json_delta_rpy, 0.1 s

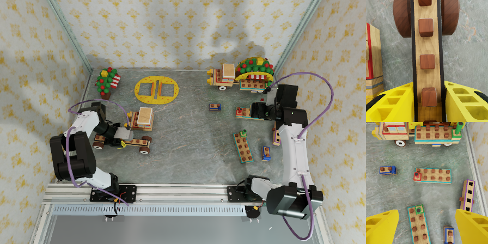R 295 -343 244, 62 -4 -78, -6 -100 0, 70. L 229 274 71, -2 -45 -89, -100 9 -2, 31. Camera -165 3 954, 49 -1 -87, 0 -100 1

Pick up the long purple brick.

{"right": {"position": {"x": 0.0, "y": -0.4, "z": -2.3}, "rotation": {"roll": 0.2, "pitch": 0.1, "yaw": -0.1}}, "left": {"position": {"x": 0.0, "y": 0.0, "z": -0.4}, "rotation": {"roll": -0.1, "pitch": -0.1, "yaw": 0.0}, "grip": 0.00}}
